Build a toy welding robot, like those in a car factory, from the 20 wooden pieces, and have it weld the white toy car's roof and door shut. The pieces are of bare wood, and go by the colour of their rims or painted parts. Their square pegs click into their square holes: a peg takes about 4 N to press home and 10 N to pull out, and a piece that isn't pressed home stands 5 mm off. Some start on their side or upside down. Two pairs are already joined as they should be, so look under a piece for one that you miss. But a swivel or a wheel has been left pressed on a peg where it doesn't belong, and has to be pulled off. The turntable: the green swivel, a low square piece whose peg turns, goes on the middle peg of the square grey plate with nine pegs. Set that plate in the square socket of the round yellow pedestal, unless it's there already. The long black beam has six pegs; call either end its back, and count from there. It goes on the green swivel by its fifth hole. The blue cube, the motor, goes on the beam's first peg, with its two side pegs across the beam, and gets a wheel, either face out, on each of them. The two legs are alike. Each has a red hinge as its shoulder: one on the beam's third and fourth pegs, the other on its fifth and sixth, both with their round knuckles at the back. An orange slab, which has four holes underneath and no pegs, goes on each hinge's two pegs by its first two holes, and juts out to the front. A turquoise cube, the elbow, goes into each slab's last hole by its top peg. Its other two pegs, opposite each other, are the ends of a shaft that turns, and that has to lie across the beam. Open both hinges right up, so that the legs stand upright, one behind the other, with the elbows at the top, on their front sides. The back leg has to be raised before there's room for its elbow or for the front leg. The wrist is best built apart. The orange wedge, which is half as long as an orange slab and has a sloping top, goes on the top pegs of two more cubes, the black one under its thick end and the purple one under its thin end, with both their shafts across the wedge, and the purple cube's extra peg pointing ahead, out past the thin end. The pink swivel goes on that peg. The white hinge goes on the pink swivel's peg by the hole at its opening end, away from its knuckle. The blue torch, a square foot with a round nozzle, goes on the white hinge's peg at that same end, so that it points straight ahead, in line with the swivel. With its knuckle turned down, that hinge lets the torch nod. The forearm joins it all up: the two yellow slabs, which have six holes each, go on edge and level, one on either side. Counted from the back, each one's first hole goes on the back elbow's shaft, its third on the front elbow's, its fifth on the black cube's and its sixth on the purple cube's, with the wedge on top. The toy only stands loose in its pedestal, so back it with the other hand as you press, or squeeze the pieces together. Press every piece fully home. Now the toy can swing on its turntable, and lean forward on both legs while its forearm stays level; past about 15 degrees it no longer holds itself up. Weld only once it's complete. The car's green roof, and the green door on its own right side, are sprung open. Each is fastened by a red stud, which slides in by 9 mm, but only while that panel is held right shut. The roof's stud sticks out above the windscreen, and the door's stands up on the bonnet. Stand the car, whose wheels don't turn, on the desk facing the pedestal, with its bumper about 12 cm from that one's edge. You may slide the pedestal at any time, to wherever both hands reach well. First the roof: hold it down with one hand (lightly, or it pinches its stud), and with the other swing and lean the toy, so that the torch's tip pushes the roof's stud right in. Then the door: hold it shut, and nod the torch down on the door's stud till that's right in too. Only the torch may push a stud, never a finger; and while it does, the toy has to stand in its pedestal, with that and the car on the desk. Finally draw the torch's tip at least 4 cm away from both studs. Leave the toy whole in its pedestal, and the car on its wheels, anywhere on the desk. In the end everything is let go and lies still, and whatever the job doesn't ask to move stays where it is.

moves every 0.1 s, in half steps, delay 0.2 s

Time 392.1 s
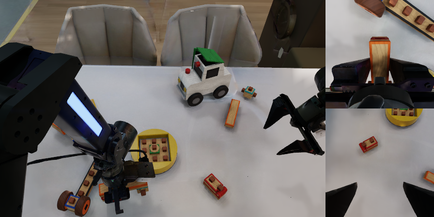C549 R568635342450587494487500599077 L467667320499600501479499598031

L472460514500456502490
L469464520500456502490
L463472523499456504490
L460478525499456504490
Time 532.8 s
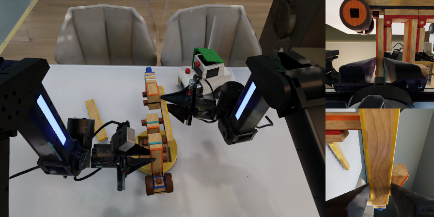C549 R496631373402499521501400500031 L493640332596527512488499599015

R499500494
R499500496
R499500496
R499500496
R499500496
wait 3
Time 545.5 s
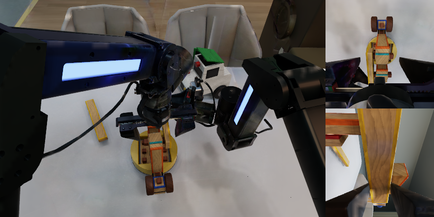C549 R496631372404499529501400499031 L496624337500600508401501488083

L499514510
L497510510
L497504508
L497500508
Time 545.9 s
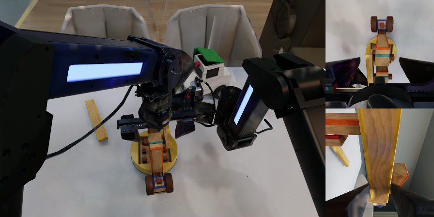C549 R496631372404499529501400499031 L496627337500600508401501488083

L495500507
L495500507
L495498507
L497498506
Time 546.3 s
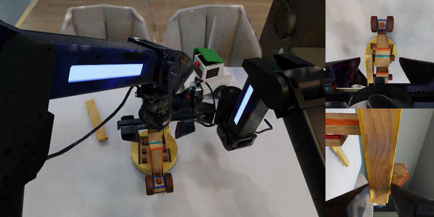C549 R496631372404499529501400499031 L496627337500600508401501488083

L499498504
hold
hold
hold
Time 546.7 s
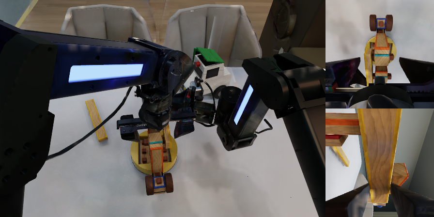C549 R496631372404499529501400499031 L495627338499600509401500487083

L501508504
L501514506498500500500
L501518506
L501514504
L502512502
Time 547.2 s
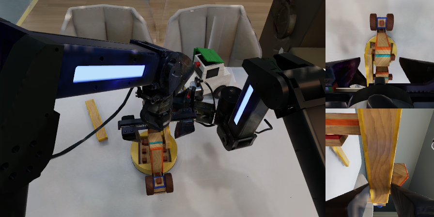C549 R496631372404499529501400499031 L496629338499600509401500487083

L500514502
L500516500
L498512498496502499460
L498506498496502499460
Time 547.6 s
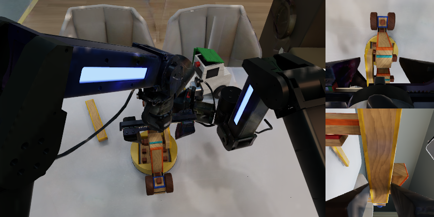C549 R496631372404499529501400499031 L496631339499600510401500487083

L502502498498502498460
L502502498498500498460
L500502498498500498460
L500502498498500498460
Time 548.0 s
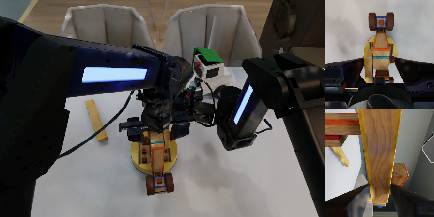C549 R496631372404499529501400499031 L495632339498600509401499487063

L503502496
L503502496
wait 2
L500502498500500500522
L500500498500500500522
L500486498500500500518
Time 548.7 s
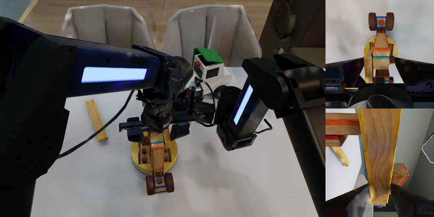C549 R496631372404499529501400499031 L495632339499600508401500487064

L496470499
L498462502506500503500
L497460506510500503500
L496466514516500504500
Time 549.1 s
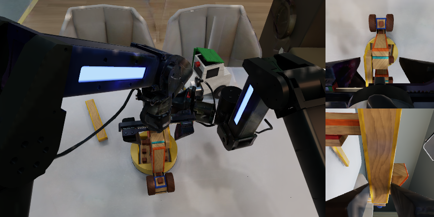C549 R496631372404499528501400499031 L496630339500600508401501487083

L493468519522500505500
L493474525523500507500
L494476531523500507500
L494482533524500505500
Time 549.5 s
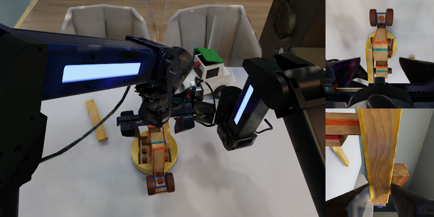C549 R496631372404499528501400499031 L495625340500599515401501487083

L491486535526500505500
L493492537526500505500
L493496537524498505500
L494502531522498505500
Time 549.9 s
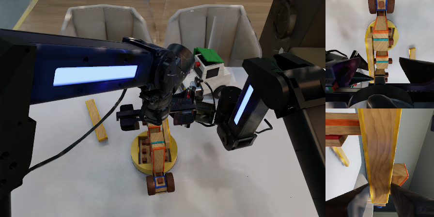C549 R496631372404499528501400499031 L495623346498596529401501488083

L494504527520498505500
L495502520516498504500
L498502516510498503500
L496506514506498503500
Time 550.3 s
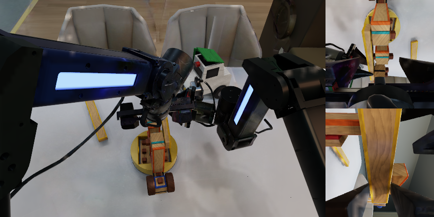C549 R496631372404499528501400499031 L494625350496592538401501488083

L496510512
L496508512
L495506509
L495500507
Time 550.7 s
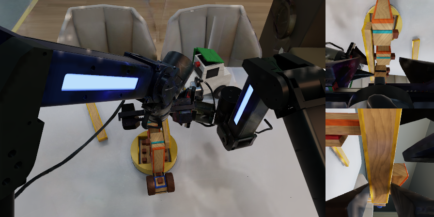C549 R496631372404499528501400499031 L495627352497591541401502488083

L495498505
L495496505
L495496505
L495496505
L495496505
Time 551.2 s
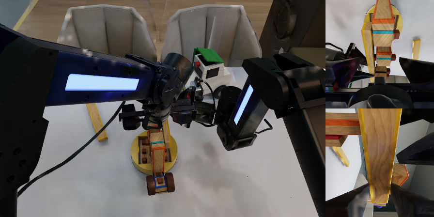C549 R496631372404499529501400499031 L495628352496591541401502488083

L497498504
hold
hold
hold
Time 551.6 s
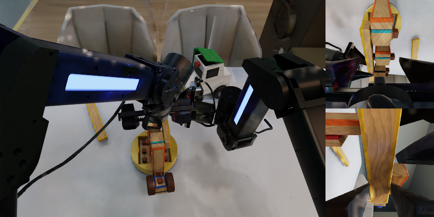C549 R496631372404499529501400499031 L494628353495591542401500488083

L501506506500498502500
L501512508
L499514506500496502500
L499512506
L501510508
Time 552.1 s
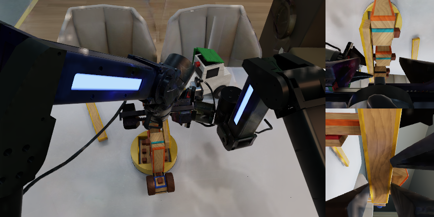C549 R496631372404499529501400499031 L494629354494591542401499487083

L501512508
L499512508
L499506504502498500460
L500502502502500500460
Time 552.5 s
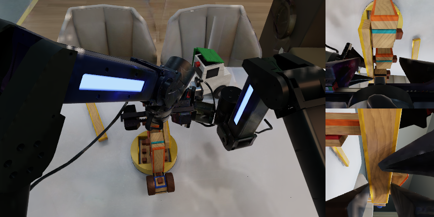C549 R496631372404499529501400499031 L494631355493591542401499487083

L500500502500500500460
L502500500500498498460
L504500501500498498460
L502500500500498498460
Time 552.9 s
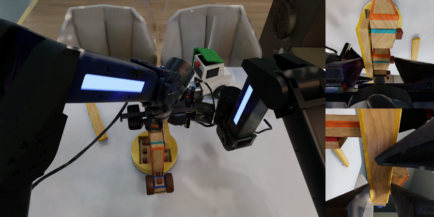C549 R495631372404499528501400499031 L493632355492590542401498487062

hold
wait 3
L502500500500498498522
L500500500500500500522
L500500500500500500518
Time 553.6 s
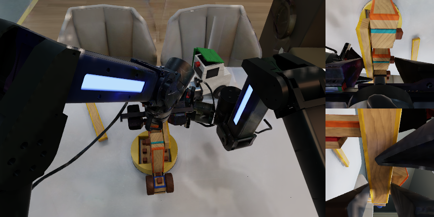C549 R496631372404499528501400499031 L493632355492590542401498487062

hold
hold
hold
L499486490
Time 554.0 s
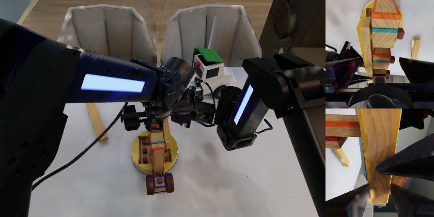C549 R496631372404499528501400499031 L494632356493590543401499484083

L502472484
R496502499 L493446491
R492502501498498500490 L482432498
R492502501 L482446500
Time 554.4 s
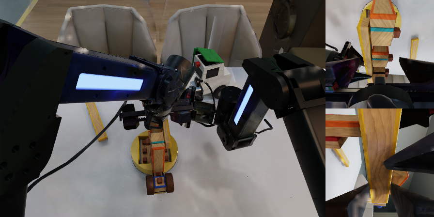C549 R496631372404499528501400499031 L493629354492590542401498485083

R490502501 L466456512
R490502501496496499490 L455460520
R490502501 L448454527
R490502501 L443468533500500502500
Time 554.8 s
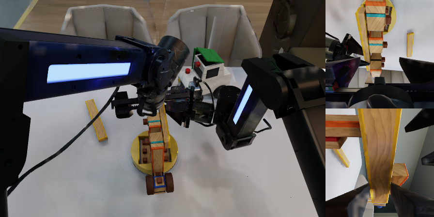C549 R495631372404499528501400499031 L490620355492590542401498485083

R492502499 L441484536498498502500
R494502499 L441492536496496499500
R494502499 L443506537496494499493
R494502499 L444518539496492499493
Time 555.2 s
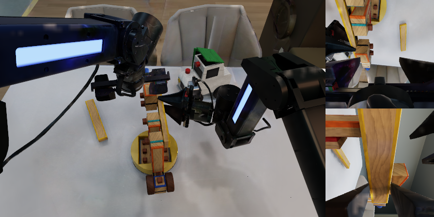C549 R495631372404500527500400500031 L478613363491590542402498483083

R494502499 L444526539496492499495
R496502497 L449532538496492497493
R496502497 L451538536496492497493
L453540536498492498500
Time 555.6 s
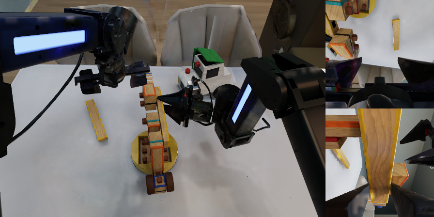C549 R494631373404500526500400500031 L466617371489592539403498476075

L457544537498492498493
L461548537498492498493
L461552535498492498500
L461554533498492498493
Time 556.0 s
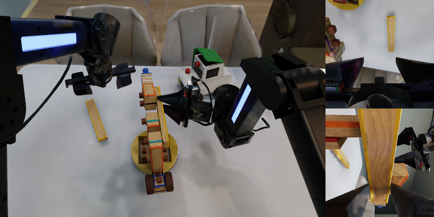C549 R494631373404500527500400500031 L457625378488593536405499470066

L464556531500492498494
L466556530500492498500
L470558530498492498500
L470560530498492498500
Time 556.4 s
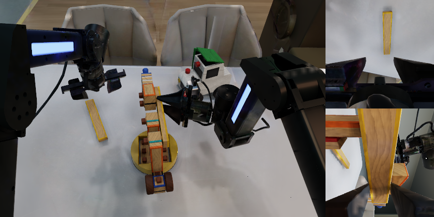C549 R494631373404500527500400500031 L449636383486593533407499464058

L470564526498492498500
L470566526
L474566527
L476564525
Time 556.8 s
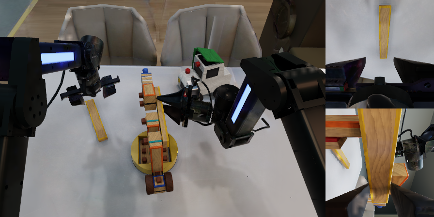C549 R494631373404500527500400500031 L443648389486594531409499460058

L486540514
L490534513
L492534517
L492540511
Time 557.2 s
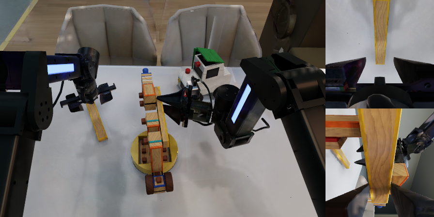C549 R494631373404500527500400500031 L438659392485594531409500458058

L493536507
L495526509
L495518507
L499516504
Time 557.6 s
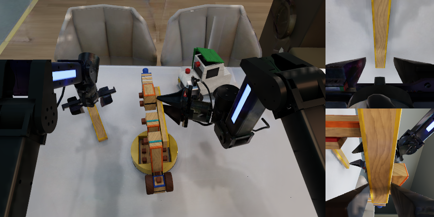C549 R494631373404500527500400500031 L437665394486594531409500459058

L499516506
L499518506
L499518504
L499518504
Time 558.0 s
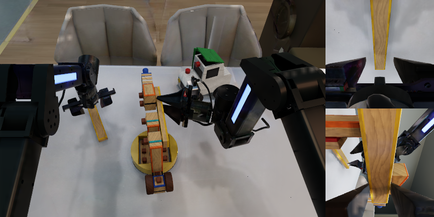C549 R494631373404500527500400500031 L436667395486594531409500459058

L500514502
L500508500
hold
hold
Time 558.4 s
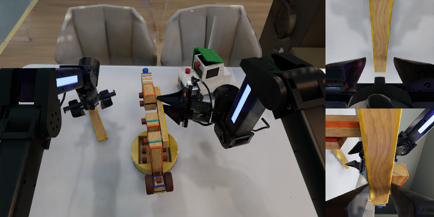C549 R494631373404500527500400500031 L436670396486594531409500459058

L500504500
L502504500
L500504498
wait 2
L500510502
L497516504
L496518503
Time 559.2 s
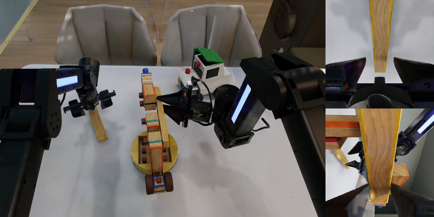C549 R494631373404500527500400500031 L436671396486594532409500459058

L495514505
L497512506
L499512504
L499512504
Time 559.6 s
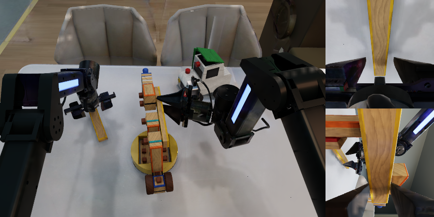C549 R494631373404500527500400500031 L435674397486594532409500459058

L498506502498500500460
L498502500498500500460
L498500500500500500460
L500500500500500500469
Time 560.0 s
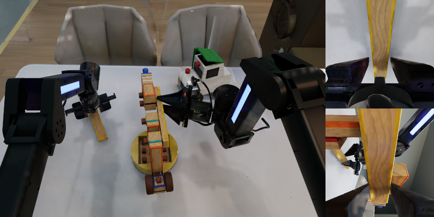C549 R494631373404500527500400500031 L435676398486594531409500459038

L500500500500500500469
L500500500500500500469
L502500500
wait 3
L500482498
L500466498
L505452495503500492490
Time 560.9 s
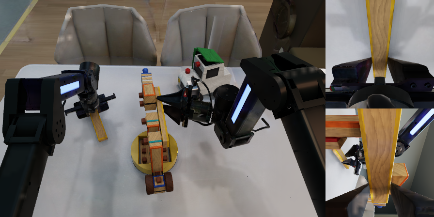C549 R494631373404500527500400500031 L435676397486594531409500459031

L511446491506502485490
L520448489510504471490
L524450485515506464490
L528452484515506460490
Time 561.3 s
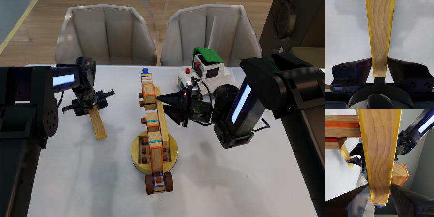C549 R494631373404500527500400500031 L437668395493595531409506460031

L530452484517508460490
L535452480518508458490
L539452479518508458490
L539452479516506458490
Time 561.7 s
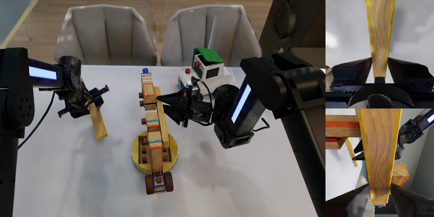C549 R494631373404500527500400500031 L441661389517591538412532464031

L539452479516506458490
L539452477516508458490
L537452477518508458490
L539454477518508458490
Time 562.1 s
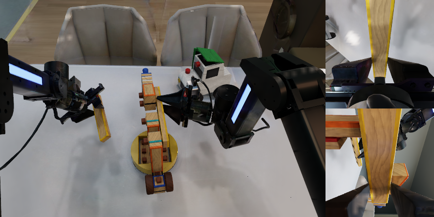C549 R494631373404500527500400500031 L448653384541580544423556470031

L539454477518508458490
L542450475518508456490
L544448474518508456490
L544448474518508458490
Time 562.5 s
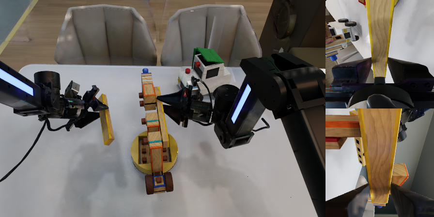C549 R494631373404500527500400500031 L455647378562562548440577478031

L542450475518508458490
L542450475518508456490
L542452475518510456490
L546456472516510458490
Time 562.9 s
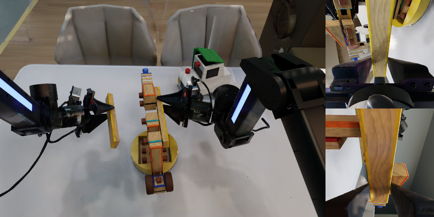C549 R494631373404500527500400500031 L462640372577540551462591486031

L550454470516510458490
L537464481512506471490
L530466484511506475490
L530470486512506473490
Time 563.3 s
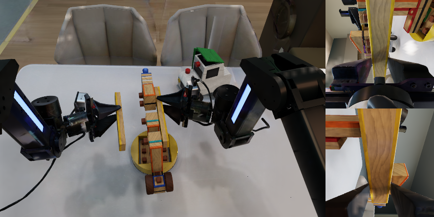C549 R494631373404500527500400500031 L468635368585517550484599494031

L524478487509506479490
L525478493507504491490
L524482499
L526488499
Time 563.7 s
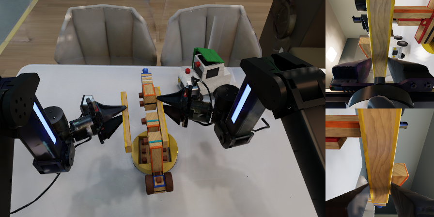C549 R494631373404500527500400500031 L474632366588501548500600499031

L522488499
L510490499
L510492501
L512492502
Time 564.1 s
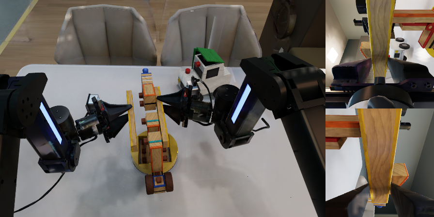C549 R494631373404500527500400500031 L478631366588500548500600499031

L518492502
L518492502
L510492501
L504492501
